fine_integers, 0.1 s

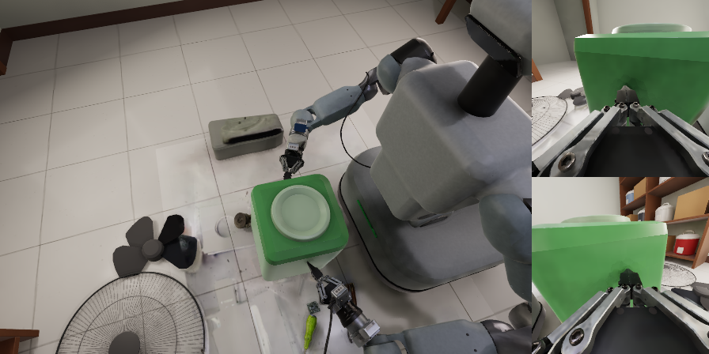R 323 -160 349, 54 84 -4, 84 -54 0, 0. L 341 119 343, 33 -94 -5, -94 -33 1, 0. Camera 523 267 1218, -14 -48 -87, -96 29 0
32316,-16041,34882,-16542,-9067,-15878,0,34085,11944,34343,14979,-10509,14189,0

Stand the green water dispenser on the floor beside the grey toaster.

31282,-13473,39839,-15764,-9362,-15922,0,32845,8723,39629,14194,-10663,14314,0
